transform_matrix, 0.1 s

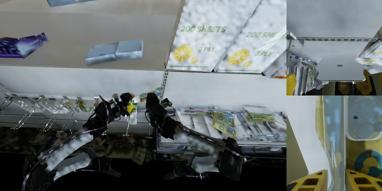R 321 -31 355, 98 18 -4, -4 2 -100, 18. L 289 71 329, 72 -68 -9, 7 -6 100, 93. Camera -99 -8 882, 62 2 -79, 5 -100 1
right matrix: 0.177 -0.045 0.983 0.321 -0.984 0.021 0.178 -0.031 -0.029 -0.999 -0.040 0.355; gripper: 0.018
left matrix: 0.688 0.067 0.723 0.289 0.726 -0.062 -0.685 0.071 -0.001 0.996 -0.092 0.329; gripper: 0.093

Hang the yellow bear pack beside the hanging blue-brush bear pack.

right matrix: 0.177 -0.046 0.983 0.321 -0.984 0.021 0.178 -0.031 -0.029 -0.999 -0.041 0.355; gripper: 0.000
left matrix: 0.700 0.041 0.713 0.292 0.714 -0.046 -0.699 0.063 0.004 0.998 -0.062 0.334; gripper: 0.094
